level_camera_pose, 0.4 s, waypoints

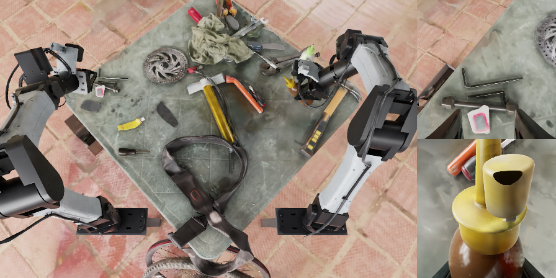R 295 740 416, -52 85 2, 16 8 98, 41. L -385 682 450, 14 68 72, 98 0 -19, 43. Camera 828, 0 95 32, 100 0 0
R574685354448585502516508598041 L404671362514568572598500481043

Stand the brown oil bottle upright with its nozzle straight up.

R570678355413545521525502597000 L404670362514568572598500481044
